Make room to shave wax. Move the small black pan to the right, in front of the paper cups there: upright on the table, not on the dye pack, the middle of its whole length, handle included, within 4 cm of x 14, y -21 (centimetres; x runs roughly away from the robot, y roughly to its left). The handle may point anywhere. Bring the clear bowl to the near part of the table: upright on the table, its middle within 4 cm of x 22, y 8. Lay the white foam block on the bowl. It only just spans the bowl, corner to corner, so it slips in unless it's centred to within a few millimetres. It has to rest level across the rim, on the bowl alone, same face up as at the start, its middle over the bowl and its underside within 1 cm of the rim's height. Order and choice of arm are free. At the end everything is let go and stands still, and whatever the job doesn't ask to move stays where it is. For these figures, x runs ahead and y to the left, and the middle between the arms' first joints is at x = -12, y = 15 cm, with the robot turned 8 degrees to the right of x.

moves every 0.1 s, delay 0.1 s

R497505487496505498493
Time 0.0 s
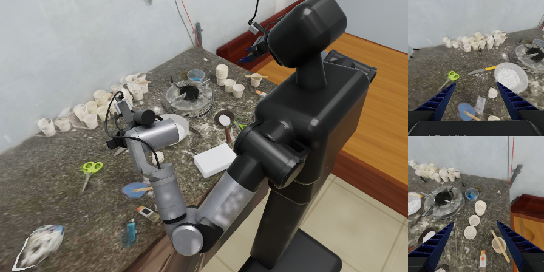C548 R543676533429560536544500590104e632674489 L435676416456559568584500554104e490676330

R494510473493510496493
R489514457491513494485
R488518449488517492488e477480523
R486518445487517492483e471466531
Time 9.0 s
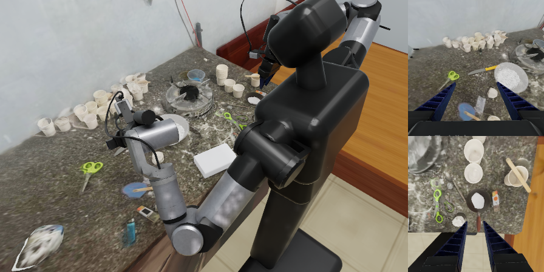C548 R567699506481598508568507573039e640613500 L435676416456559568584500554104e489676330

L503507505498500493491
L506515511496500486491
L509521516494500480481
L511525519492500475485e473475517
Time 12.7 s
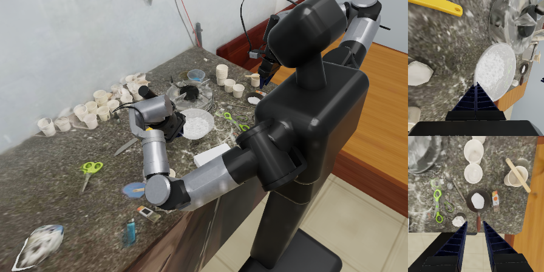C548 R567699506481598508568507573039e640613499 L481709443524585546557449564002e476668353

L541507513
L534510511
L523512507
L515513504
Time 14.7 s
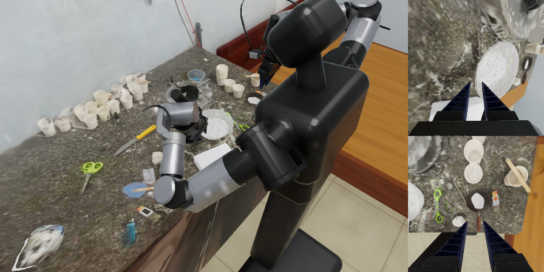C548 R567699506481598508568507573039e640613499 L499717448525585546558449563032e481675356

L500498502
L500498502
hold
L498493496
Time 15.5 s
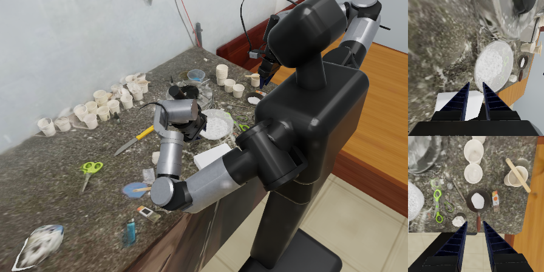C548 R567699506481598508568507573039e640613499 L498709444525585547558449563034e478672353

L500472482
L500485489
L499497497e497494495
L501501498e498496497
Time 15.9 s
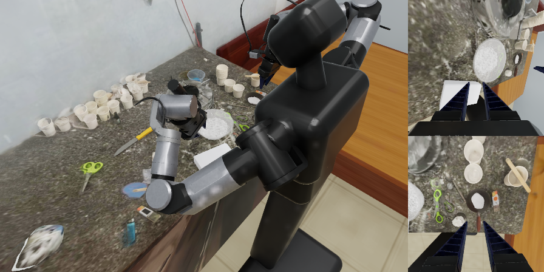C548 R567699506481598508568507573039e640613499 L498700438524585547559449563034e476668349

hold
hold
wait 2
L503503497497493500507
L505506494494486501507
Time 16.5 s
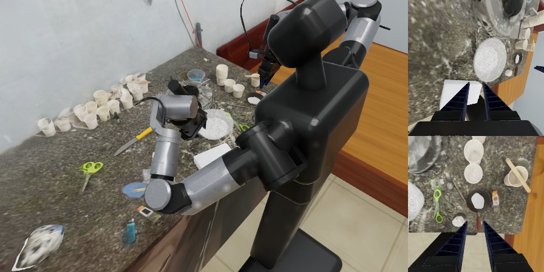C548 R567699506481598508568507573039e640613499 L498701438523585547557449565036e475666349

L509508490491482502514
L511508488489479502511e492488509
L513509488489478503518e490485516
L511510487488476504513
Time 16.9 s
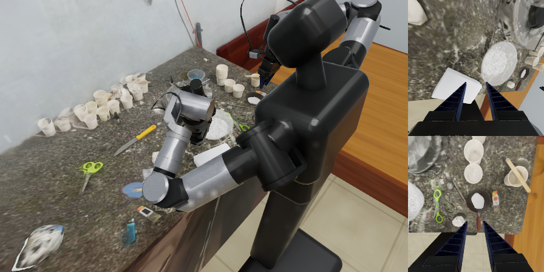C548 R567699506481598508568507573039e640613499 L501704434508592539533461586053e474665352

L513510487488476503518
L513509488488476502513e497492535
L512509488488476502518e494482536
L510509487487476503513
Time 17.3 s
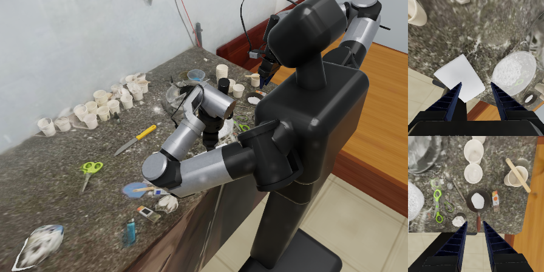C548 R567699506481598508568507573039e640613499 L506708428493598521497479598077e473662365

L511510487487477503517
L510509489488477503512e499475533
L507507491490481503513e501480526
L505506493492485503508
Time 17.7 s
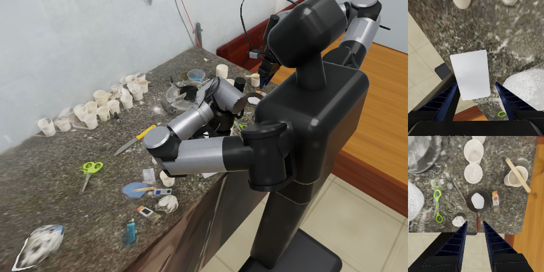C548 R567699506481598508568507573039e640613499 L510712422486599498462496592098e472654378

L503504496496492501500
hold
hold
hold
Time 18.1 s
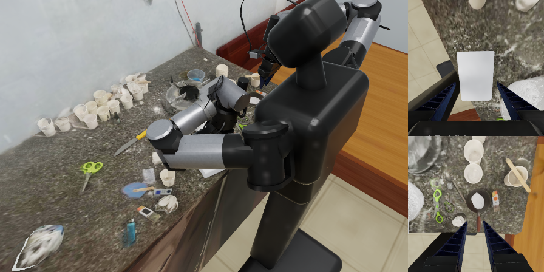C548 R567699506481598508568507573039e640613499 L512713421484598492453500588103e473652382

L500504500
L499509499
L499513498e496491498
L500515498e496487499
L498515499
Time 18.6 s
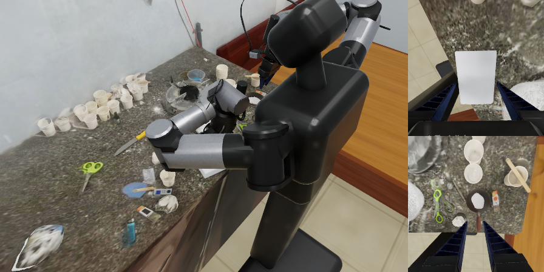C548 R567699506481598508568507573039e640613499 L512718421485599492453500588103e472651382

L499516499
L500514499e499493502
L501512499e498487504
L498505500
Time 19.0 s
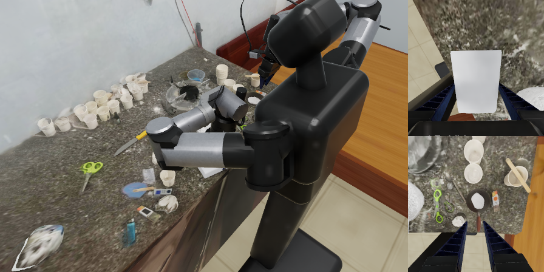C548 R567699506481598508568507573039e640613499 L512724421485599492453500588103e472650382

hold
hold
hold
L500500500500501500473
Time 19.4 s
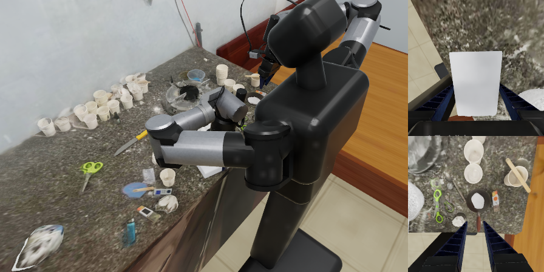C548 R567699506481598508568507573039e640613499 L511724420485598492453500588103e472648382

L500500500500501500473
L500500500500500500486
L500500500500500500489
L500500500500500500489
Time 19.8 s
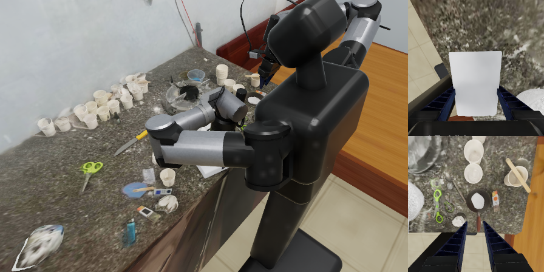C548 R567699506481598508568507573039e640613499 L511724421485598492453500589088e471647382

L500500500500500500489
L500488500
L500476500
L498464507
L499458511e499460510
L498463526e504459519
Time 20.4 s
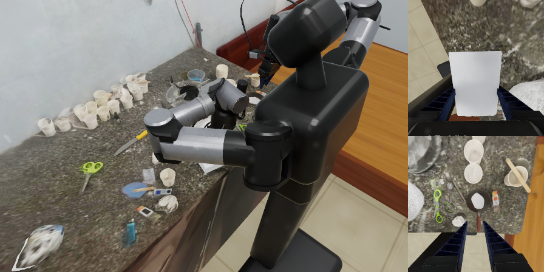C548 R567699506481598508568507573039e640613499 L512714421485599491454501589088e471642384

L496470539
L498483550
L498491558
L498498558e525487536
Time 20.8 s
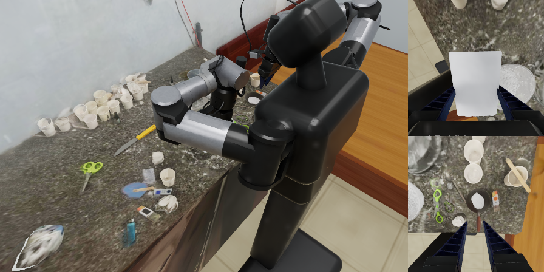C548 R567699506481598508568507573039e640613499 L511704438485599492454500589088e476631395

L497501556e528486535
L496504546
L498508536
L498509522
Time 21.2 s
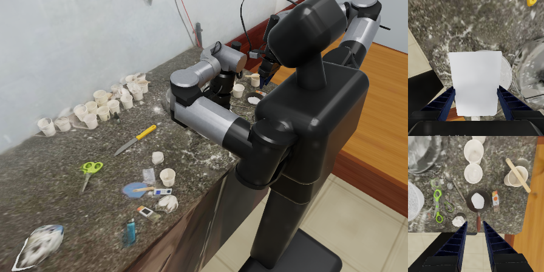C548 R567699506481598508568507573039e640613499 L511705459485598492454500589088e486629408

L499507512
L500504505e504496504
L501501502e502495502
L499498501
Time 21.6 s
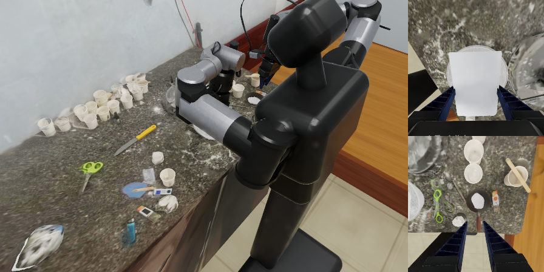C548 R567699506481598508568507573039e640613499 L511708463485598492453500588088e490630411

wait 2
L499500501
L498502500
L499503500
L499505500
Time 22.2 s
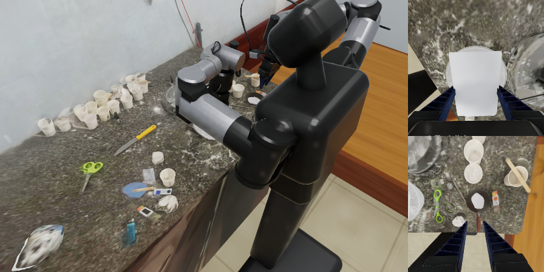C548 R567699506481598508568507573039e640613499 L511708464484598492453500588088e490629411

L500506500
L501506499
L501505499e501496501
L501505500e502496501
